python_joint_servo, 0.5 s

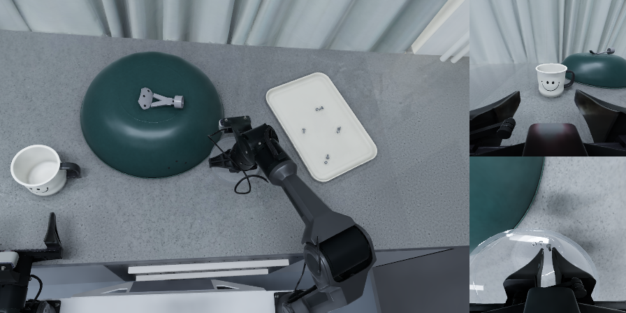R joints 24 98 -75 -4 59 17, 341 -154 15, 19 1 -98, 16 -99 2, 14. L joints 2 -2 3 -4 10 4, 184 300 69, 99 3 -12, 3 -100 -2, 100. Camera -4 4 847, 40 -17 -90, -4 -99 16
right.servo_j([0.418, 1.717, -1.304, -0.074, 1.034, 0.289])
right.gripper.move(0.014)
left.servo_j([0.032, -0.042, 0.049, -0.065, 0.177, 0.069])
left.gripper.move(0.100)

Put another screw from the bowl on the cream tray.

right.servo_j([0.418, 1.717, -1.303, -0.075, 1.031, 0.289])
right.gripper.move(0.002)
